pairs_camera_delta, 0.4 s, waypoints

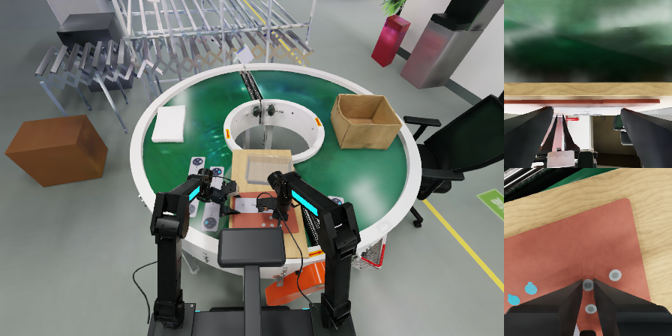R 116 206 944, -3 65 76, -24 73 -64, 11. L -61 156 983, 80 38 46, -1 -77 64, 74. Camera 922, 2 -64 -76

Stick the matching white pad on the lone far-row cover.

R: position x=-2 y=-12 z=-7 rotation rx=+0.9 ry=+0.1 rz=-0.1 grip=-11 | L: grip=-15
